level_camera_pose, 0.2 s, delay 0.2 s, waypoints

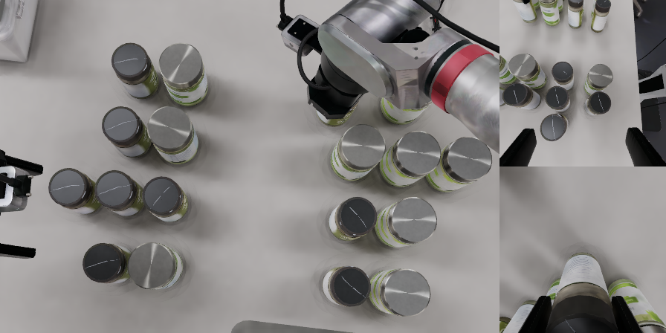R 133 848 270, -1 100 -1, 66 1 75, 57. L -267 720 83, 63 77 -7, 0 -9 -100, 88. Camera 967, 0 98 19, 100 0 0
R533712317499600499566501575057 L433680271563577493500491400088

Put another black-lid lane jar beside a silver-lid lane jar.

R534712318500600500566500575042
